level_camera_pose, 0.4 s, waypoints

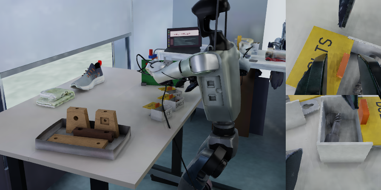R 193 499 1530, -76 49 -44, -50 0 87, 75. L 130 478 1525, 50 65 57, 76 -1 -65, 25. Camera 549, 0 33 94, 100 0 0
R548625633424549456450500587075 L532619631550565557576499435025

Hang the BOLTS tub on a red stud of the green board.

R543632629425550456450500587076 L532623631550565557576499435024
